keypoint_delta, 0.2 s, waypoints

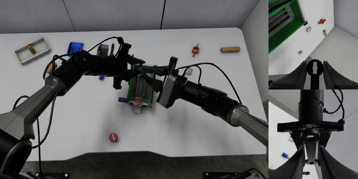R 29 586 310, -90 8 42, 25 -71 66, 23. L 10 619 351, 76 57 33, 24 -71 66, 29. Camera 853, -1 92 40, 100 1 0

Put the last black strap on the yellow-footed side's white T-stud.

R500500500505484515493516484 L500500500493521482507480519
